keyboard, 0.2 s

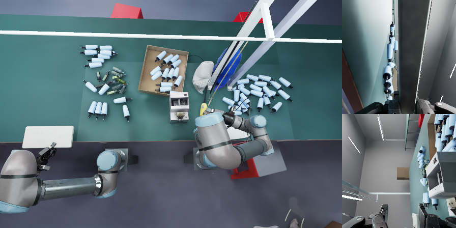R 283 1029 297, -94 0 35, 0 100 0, 50. L -707 1211 100, 54 0 84, 0 -100 0, 22. Camera 1297, 6 96 26, 100 -6 0

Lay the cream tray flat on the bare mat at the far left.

R> x1 L> f10 x21
